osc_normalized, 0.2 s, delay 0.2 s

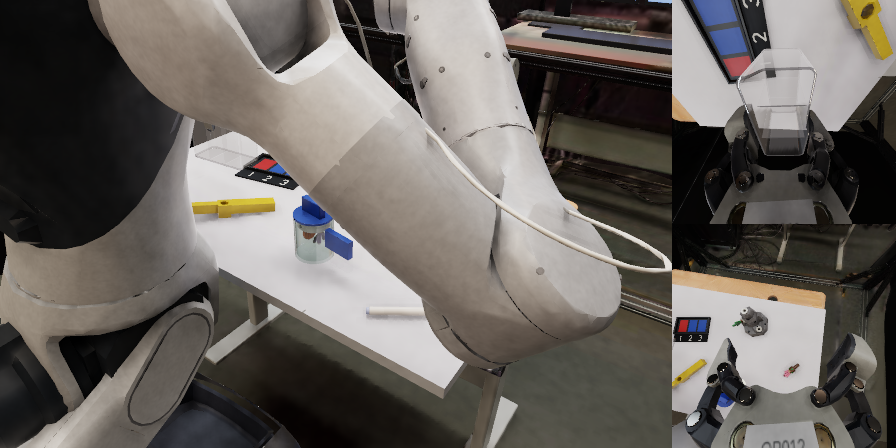R 454 -234 268, 81 14 -57, 17 -98 0, 126. L 384 234 124, -1 0 -100, -100 -10 1, 66. Camera -253 -539 490, 67 52 -53, 61 -79 0

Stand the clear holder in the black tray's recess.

[0.000, 0.000, 0.000, 0.000, 0.000, 0.000, -1.00, 0.093, -0.052, 0.003, -0.001, -0.007, 0.020, 0.61]
